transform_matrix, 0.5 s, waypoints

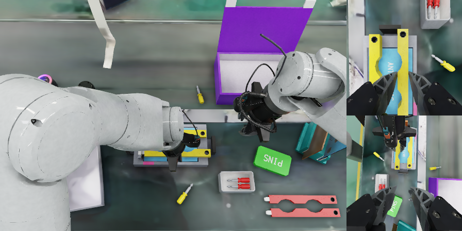R 344 -189 207, 0 26 -97, 100 2 0, 34. L 305 -19 54, 1 -19 -98, -100 0 -1, 24. Camera 96 -2 859, 38 0 -92, 1 -100 1
right matrix: -0.016 1.000 -0.003 0.344 0.966 0.016 0.259 -0.189 0.259 0.001 -0.966 0.207; gripper: 0.034
left matrix: 0.001 -1.000 0.005 0.305 -0.983 -0.002 -0.186 -0.019 0.186 -0.005 -0.983 0.054; gripper: 0.024

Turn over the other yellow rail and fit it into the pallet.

right matrix: -0.016 1.000 -0.003 0.344 0.966 0.016 0.258 -0.189 0.258 0.002 -0.966 0.207
left matrix: 0.003 -1.000 0.006 0.305 -0.984 -0.004 -0.180 -0.009 0.180 -0.005 -0.984 0.055; gripper: 0.011
